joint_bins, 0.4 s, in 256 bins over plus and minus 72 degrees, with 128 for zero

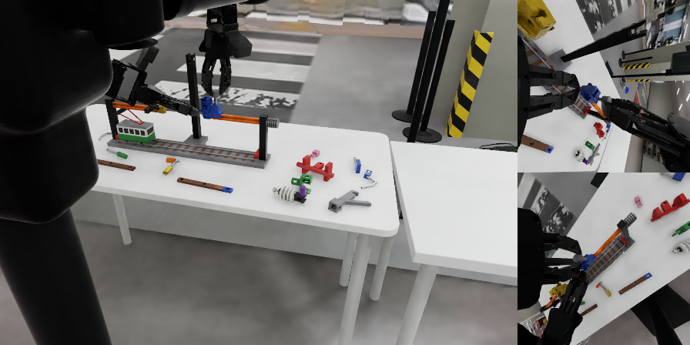R joints -93 -24 94 -65 98 -73 -8, 590 -129 222, 21 17 -96, -69 73 -2, 21. L joints -51 31 -72 -89 62 25 6, 576 -62 157, 56 -66 -50, -76 -65 1, 0. Camera -420 -484 559, 84 19 -50, 22 -98 1

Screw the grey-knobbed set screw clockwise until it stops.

132 129 121 132 115 124 148 46 128 128 128 128 128 128 128 0
